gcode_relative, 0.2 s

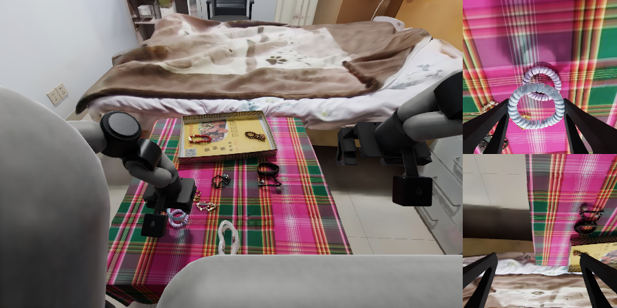R 348 -200 216, 32 -1 -95, 2 100 -1, 89. L 332 202 53, -1 -1 -100, 11 99 -1, 56. Base. Camera 64 62 528, 70 1 -72, 0 -100 -1

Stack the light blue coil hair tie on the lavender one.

T2 G91 G1 X-0.6 Y2.4 Z-4.2 A0.0 B0.0 C0.0 S50.0
